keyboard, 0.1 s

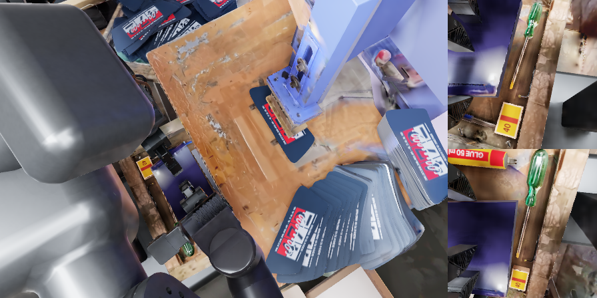R -67 963 117, -15 94 29, -61 -32 72, 60. L -134 966 205, 21 95 -24, -60 32 73, 60. Camera 957, 0 97 24, 100 0 0

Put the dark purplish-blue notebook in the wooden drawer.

R> f2 s1 x1 L> f2 s1 x2
